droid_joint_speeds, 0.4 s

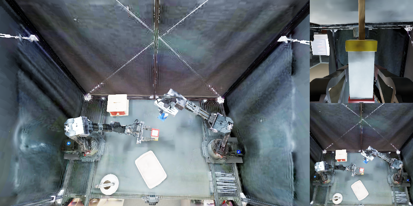R joints -30 17 -28 14 100 99, 171 -55 261, -20 11 -97, 58 81 -3, 15. L joints 21 9 48 35 -56 -18, 66 1 160, -14 -99 -10, 99 -14 1, 43. Camera -175 8 1144, 44 -1 -90, 1 -100 2

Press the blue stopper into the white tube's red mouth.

[0.25, 0.21, -0.53, 0.03, 0.36, -0.13, 1.00, 0.00, 0.00, 0.00, -0.02, 0.00, 0.01, 1.00]
